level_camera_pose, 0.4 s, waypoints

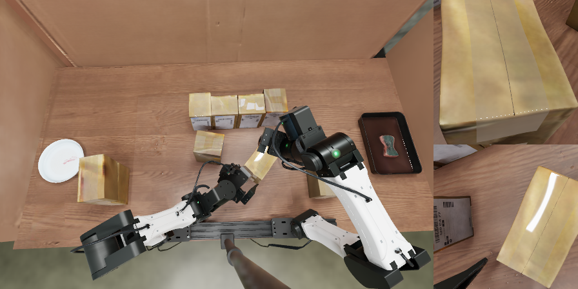R 167 634 211, -19 91 37, 93 29 -23, 93. L 97 797 150, 70 48 53, 65 -11 -75, 93. Camera 908, -1 95 32, 100 1 0
R542658303481591537593529477093 L524699288570548553565489425093

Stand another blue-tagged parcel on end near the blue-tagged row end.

R542658303481591537593529477094 L524706288568551553566490425093
